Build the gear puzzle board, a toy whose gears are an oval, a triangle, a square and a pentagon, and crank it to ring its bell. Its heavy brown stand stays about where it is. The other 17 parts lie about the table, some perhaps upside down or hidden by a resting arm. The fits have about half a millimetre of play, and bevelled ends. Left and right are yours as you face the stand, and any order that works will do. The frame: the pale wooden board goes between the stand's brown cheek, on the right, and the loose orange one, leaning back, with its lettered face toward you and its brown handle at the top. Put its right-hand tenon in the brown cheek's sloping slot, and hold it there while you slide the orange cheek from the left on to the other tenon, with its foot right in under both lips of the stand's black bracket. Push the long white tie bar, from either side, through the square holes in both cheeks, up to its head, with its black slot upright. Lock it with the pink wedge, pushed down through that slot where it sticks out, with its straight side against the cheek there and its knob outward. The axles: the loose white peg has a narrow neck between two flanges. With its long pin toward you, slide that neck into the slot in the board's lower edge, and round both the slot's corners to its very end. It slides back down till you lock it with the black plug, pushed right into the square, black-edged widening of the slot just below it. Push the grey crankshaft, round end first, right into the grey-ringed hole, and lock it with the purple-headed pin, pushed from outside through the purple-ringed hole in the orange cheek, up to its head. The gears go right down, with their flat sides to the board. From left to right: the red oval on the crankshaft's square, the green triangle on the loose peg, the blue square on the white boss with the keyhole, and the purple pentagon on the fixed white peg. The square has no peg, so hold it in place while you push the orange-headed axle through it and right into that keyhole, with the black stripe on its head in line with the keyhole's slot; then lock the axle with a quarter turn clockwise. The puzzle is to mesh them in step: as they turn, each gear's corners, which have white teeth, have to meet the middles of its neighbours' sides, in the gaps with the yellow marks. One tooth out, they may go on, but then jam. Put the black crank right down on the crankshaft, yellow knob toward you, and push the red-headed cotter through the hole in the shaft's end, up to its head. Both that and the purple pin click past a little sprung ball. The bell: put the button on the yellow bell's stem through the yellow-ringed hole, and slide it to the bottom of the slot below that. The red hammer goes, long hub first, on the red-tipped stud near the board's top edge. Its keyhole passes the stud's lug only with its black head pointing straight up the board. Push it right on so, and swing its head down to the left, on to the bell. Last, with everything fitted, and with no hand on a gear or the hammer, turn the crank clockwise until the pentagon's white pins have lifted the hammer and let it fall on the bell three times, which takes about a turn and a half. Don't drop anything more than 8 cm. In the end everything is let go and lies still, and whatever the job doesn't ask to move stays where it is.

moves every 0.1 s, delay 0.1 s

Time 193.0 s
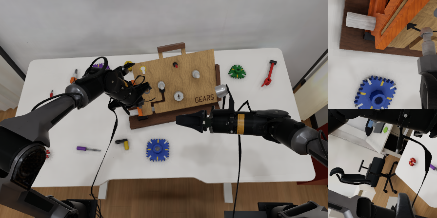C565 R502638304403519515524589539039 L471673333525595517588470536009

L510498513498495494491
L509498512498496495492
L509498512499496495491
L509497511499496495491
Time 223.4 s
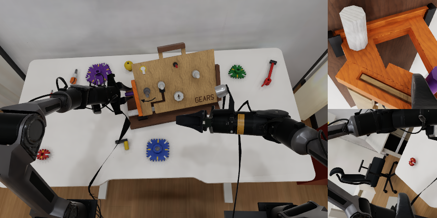C565 R502638304403519515524589539039 L457687351549576543482461590025

L491493495500500501500
L483486490500499502500
L471492489501497506538
L464500491501496509538
L460508493502495512523
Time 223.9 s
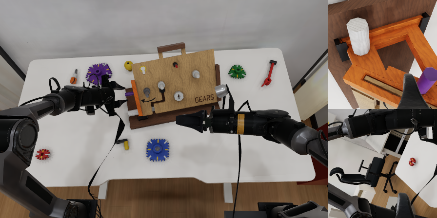C565 R502638304403519515524589539039 L449685347545578544482460590058

L459513494501495514505
L459516493501495516500
L460517493500495515500
L460517491500496516500
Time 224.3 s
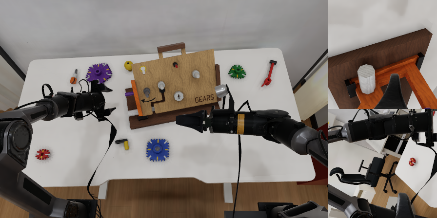C565 R502638304403519515524589539039 L436691345529584546485457589063

L460517490499496516500
L460517488498496515500
L460516486497495515500
L461517483496496515500
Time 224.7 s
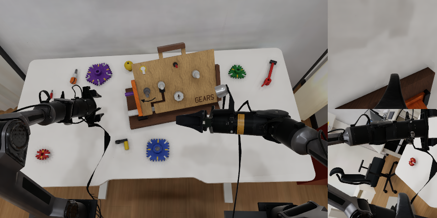C565 R502638304403519515524589539039 L423696341512588546490455589063

L462517482495496514500
L463516479494497515500
L463515477493497515500
L464514477493498515500
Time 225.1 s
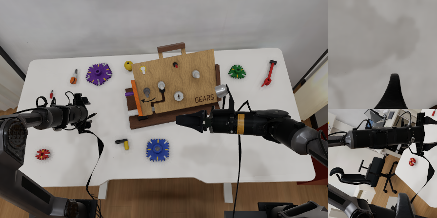C565 R502638304403519515524589539039 L411700335495591542495458591063

L464513476492498515500
L464512473492497515500
L466510474492497514500
L467509471491497514500
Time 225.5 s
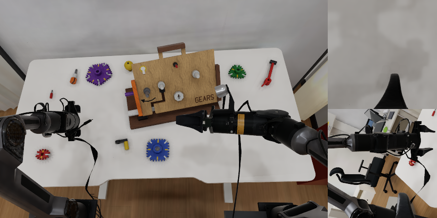C565 R502638304403519515524589539039 L399704328479591535499464593063

L467508469490499514500
L470507470490499513500
L470505468490498513500
L470504466489498513500
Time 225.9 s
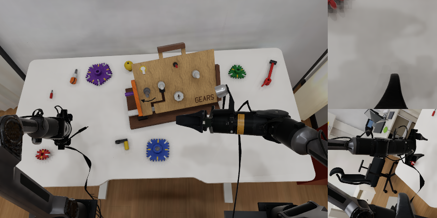C565 R502638304403519515524589539039 L389705319465590526504474596063

L474503468489498512500
L476502469489498511500
L479501470489498510500
L481501472490498509500
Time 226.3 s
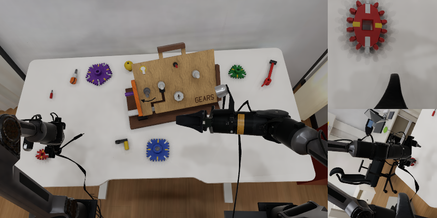C565 R502638304403519515524589539039 L381705310454587516507485599063

L484501476491498508500
L489501483494498505500
L492500485495498504500
L493500486495498503500
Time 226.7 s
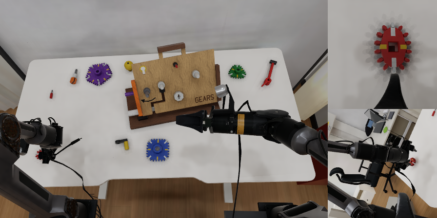C565 R502638304403519515524589539039 L377705305448585511508492599063

L493501486495498503500
L493500486496498503500
L494500487496498503500
L494501487496499503500
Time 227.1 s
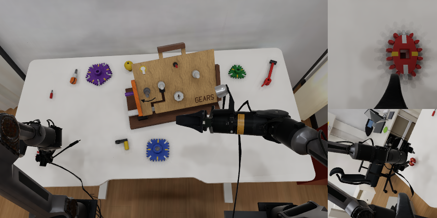C565 R502638304403519515524589539039 L375704302445583507508496600063

L494500488496499503500
L495501490496499503500
L497501493497499502500
L498501495
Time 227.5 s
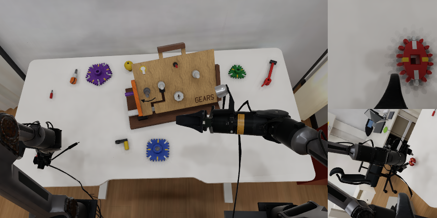C565 R502638304403519515524589539039 L374704300443582505508499600063

L499501496
L499502496
L499502496
L499501496
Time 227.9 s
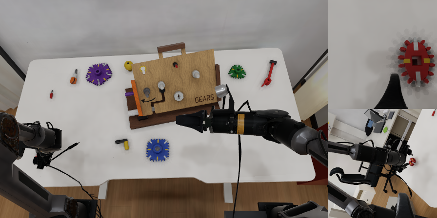C565 R502638304403519515524589539039 L373704299443582504508501600063

L499501498
L500500498
hold
hold
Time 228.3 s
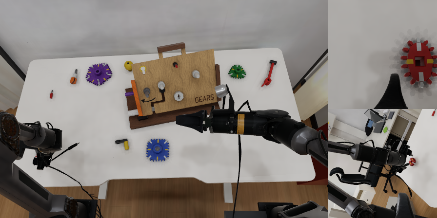C565 R502638304403519515524589539039 L373704299442582503507501600063

hold
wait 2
L493509501
L488516502
L488517504
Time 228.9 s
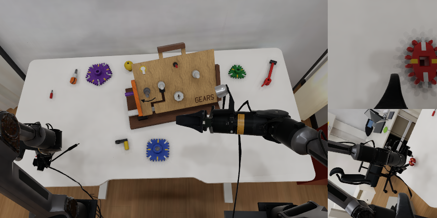C565 R502638304403519515524589539039 L373706297443582502506502600063

L488514509
L489511509503502501500
L489510508503501501500
L491508508
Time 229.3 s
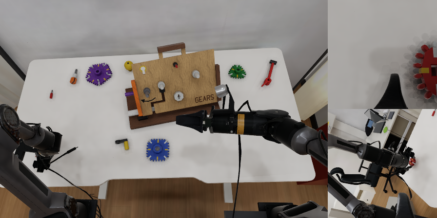C565 R502638304403519515524589539039 L369712297443582502506502600063

L492506508
L493506508
L493506507
L493506507
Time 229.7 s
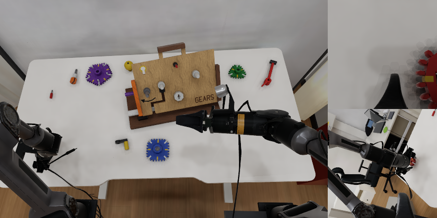C565 R502638304403519515524589539039 L367714297443582502505502600063

L493505507
L495503507
L497501507
L498500507
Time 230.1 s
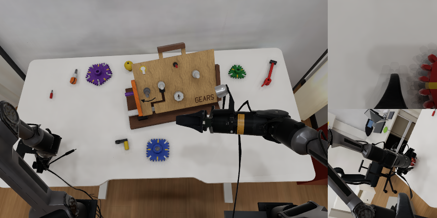C565 R502638304403519515524589539039 L366716298443582502505502600063

L498499507
L498499507501502500460
L498499507501502500460
L498500505501501500460
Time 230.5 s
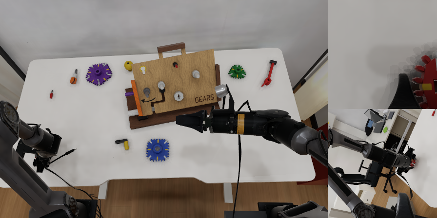C565 R502638304403519515524589539039 L366716298443582502506501600043

L500500503501501500460
L500500502500501500460
L500500501500500500460
hold
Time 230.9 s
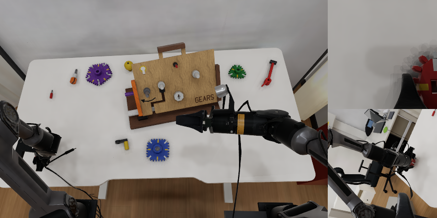C565 R502638304403519515524589539039 L365715299442582504507500600043

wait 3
L501489499
L502477499
L512472509504501495490
L522473517507501491490
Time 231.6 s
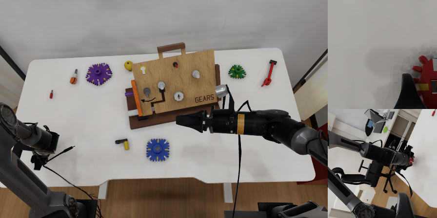C565 R502638304403519515524589539039 L365710301442581505506499600043

L526481518507502490490
L531489521508502488490
L534493525510503487490
L534495527511503487490
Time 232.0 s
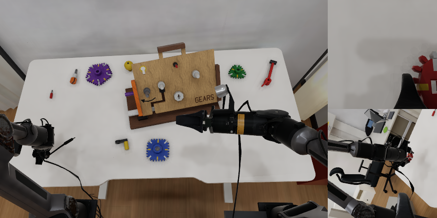C565 R502638304403519515524589539039 L374706306453587512507490599043

L536494529512503487490
L538493529512502486490
L537492528511502487490
L539491527511503486490
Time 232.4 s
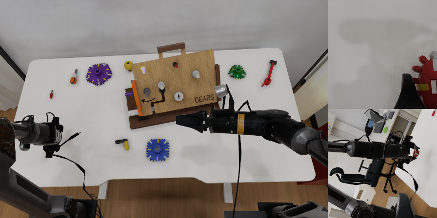C565 R502638304403519515524589539039 L385705314466591523508479597043

L541489527511503485490
L541489526510503485490
L542487524510503485490
L543485523509503485490
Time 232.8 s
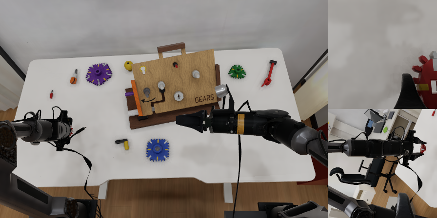C565 R502638304403519515524589539039 L395703321479593531507470595043

L544484521509503484490
L545483520508504484490
L546482518508505484490
L547480517508505484490
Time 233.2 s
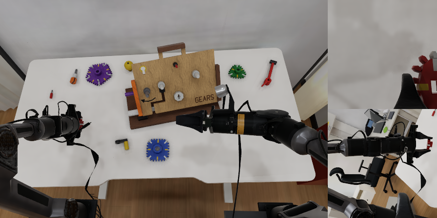C565 R502638304403519515524589539039 L409699327496592539505461592043

L548479515507505483490
L548477513506505483490
L548477511506506483490
L534482507504505489490
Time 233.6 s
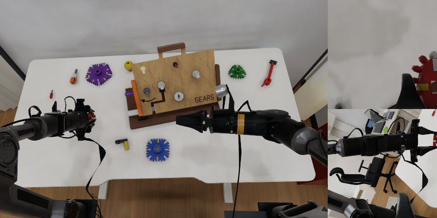C565 R502638304403519515524589539039 L423693330513589544500455589043

L534481505504506489490
L538478505504505487490
L545475504504507485490
L535480503503506488490
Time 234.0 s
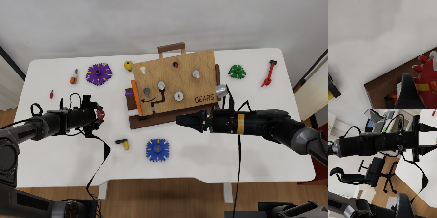C565 R502638304403519515524589539039 L433689331526585546499453588043

L542475500503508486490
L552468498504509482490
L563459493504512478490
L566455490503513476490
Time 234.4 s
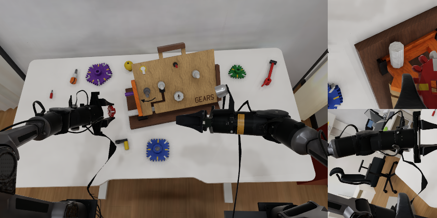C565 R502638304403519515524589539039 L445683331540580545498452587043

L565453486502513476490
L563452482501513476490
L559450477500513477490
L557448473499514477490
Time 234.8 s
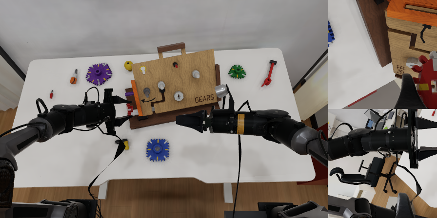C565 R502638304403519515524589539039 L466668325566565537498452587043

L553447469499515477490
L551447465498516477490
L545449464498516479490
L539451464497515481490
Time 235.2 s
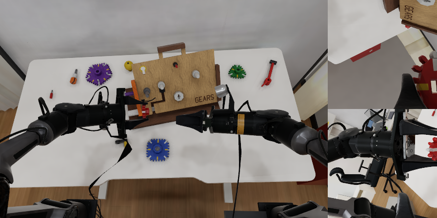C565 R502638304403519515524589539039 L481654316583550524502454589043

L531457467497513484490
L526462469498512486490
L517472479499508490490
L510481487500505493490
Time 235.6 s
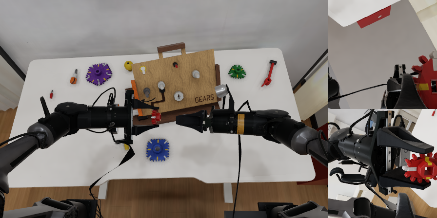C565 R502638304403519515524589539039 L488646308591540513506457590043

L506487493500503495490
L505488494500502496490
L505489495501502496490
L504489495501502496490
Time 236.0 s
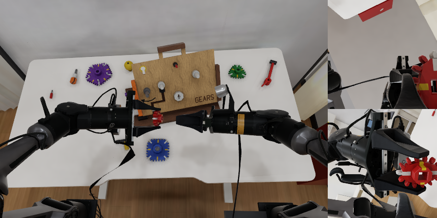C565 R502638304403519515524589539039 L489644307592538512506457590043

L504491496501502497490
L502494497
L501497498
hold
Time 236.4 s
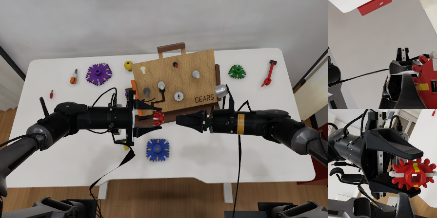C565 R502638304403519515524589539039 L490642306593535510506457590043

hold
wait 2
R493501501501499501500
R486502502
R481503503
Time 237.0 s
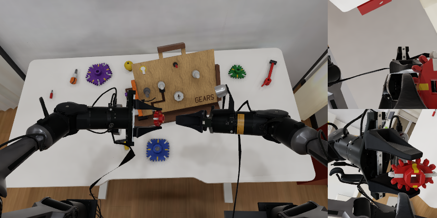C565 R502638304403519515523589539039 L490641306593535510506457590043

R480505505
R486505505
R488505505500501500500
R489504504
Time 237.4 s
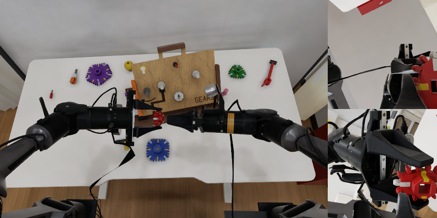C565 R496638304403518514522589540039 L490641306593535510506457590043

R488504504
R490504504
R490505504
R490505503
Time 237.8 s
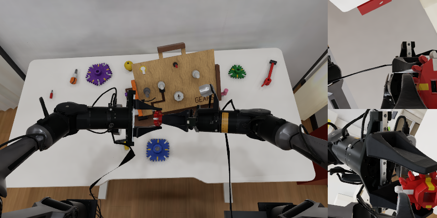C565 R493639305403518514522589541039 L490641306593535510506457590043

R490505503
R493504503
R496503503
R497503502
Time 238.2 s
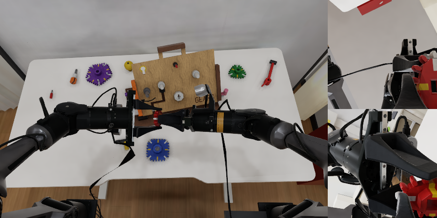C565 R491639305403518514522588541039 L490641306593535510506457590043

R498503502
R498503502
R498503502500501500460
R499503501500501500460
R499502501500501500476
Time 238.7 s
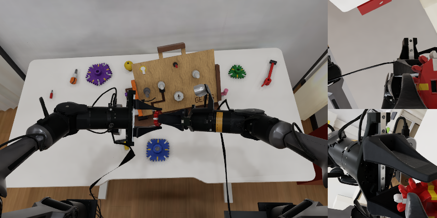C565 R490640306403518515523588541023 L490641306593535510506456590043

R499501500500500500480
R500501500499500500480
R500501500499500500480
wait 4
L500500500499500500522
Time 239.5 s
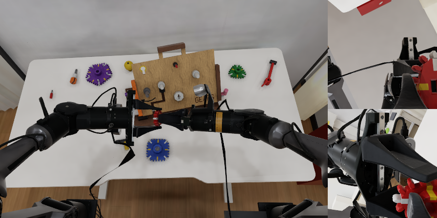C565 R490640306403518515523588541021 L490641306593535511506456590043

L500500500499500500522
L501500500500500500518
hold
R500498499
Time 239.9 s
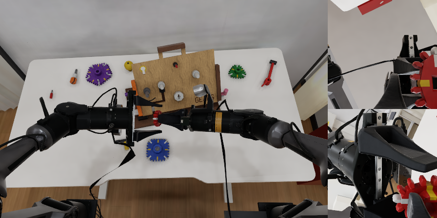C565 R490641306403519515523589540021 L490641305593535510507457590063

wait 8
L487497500
L475493498
R495508507503502495490 L466503499499500506481
R491516514506503490490 L464516497497501512481
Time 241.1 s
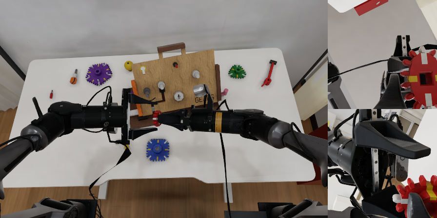C565 R490641306403519515524588540021 L484640307593536513505455589054

R489519517508503488490 L468521498497501514490
R489523519508504487490 L471526501497501516500
R488526519509504485490 L473530504498501517500
R489524518508504486490 L476529505498501516500
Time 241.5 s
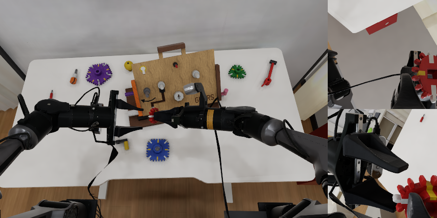C565 R487646310407530520536581546021 L475646307587549511512458590045

R490523519508504486490 L474533509498500518500
R491523519509504485490 L471536511497499519500
R492521518508504486490 L472534511498498518500
R492521518508504486490 L469533511498498518500
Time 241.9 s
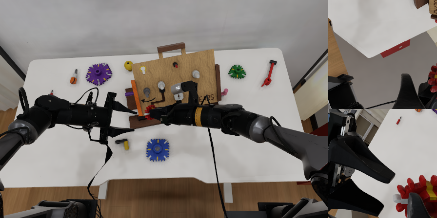C565 R483653316414543528552568552021 L467657310575565510522462590045

R492521518509504485490 L466533512499498519500
R493519516508503486490 L467530512499498518500
R494519516509503486490 L464529513499498518500
R495518516509503485490 L462529514500498519500
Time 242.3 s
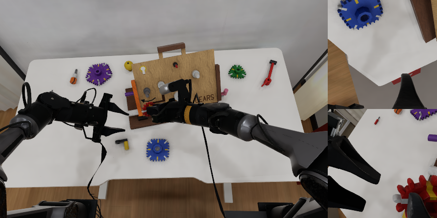C565 R481658321423553536563555555021 L458666313562578510528466590045

R495517515509503485490 L463527513500499518500
R496516515509503485490 L461526514501499518500
R496516514509503485490 L459524515501499518500
R497515513509503485490 L459523515501498518500
